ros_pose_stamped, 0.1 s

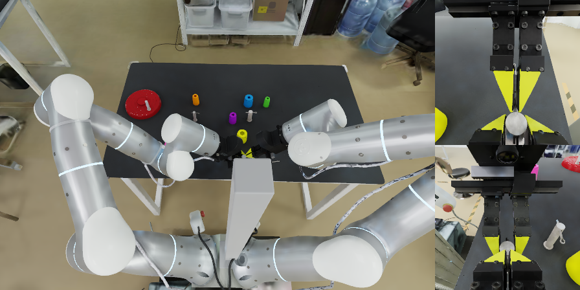R 387 -97 74, -7 70 -71, 99 10 0, 3. L 384 -69 50, 7 -70 -71, -99 -11 0, 19. Camera -85 8 969, 50 3 -87, 4 -100 -1
right_pose: {position: {x: 0.3871, y: -0.0965, z: 0.0735}, orientation: {x: -0.619, y: -0.686, z: -0.256, w: 0.286}}
right_gripper: {position: 0.0029}
left_pose: {position: {x: 0.3839, y: -0.0694, z: 0.0502}, orientation: {x: 0.689, y: -0.617, z: 0.283, w: 0.256}}
left_gripper: {position: 0.0186}

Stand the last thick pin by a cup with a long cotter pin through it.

right_pose: {position: {x: 0.3869, y: -0.0923, z: 0.0743}, orientation: {x: -0.618, y: -0.686, z: -0.256, w: 0.286}}
right_gripper: {position: 0.0000}
left_pose: {position: {x: 0.3837, y: -0.0696, z: 0.0503}, orientation: {x: 0.689, y: -0.617, z: 0.282, w: 0.256}}
left_gripper: {position: 0.0000}
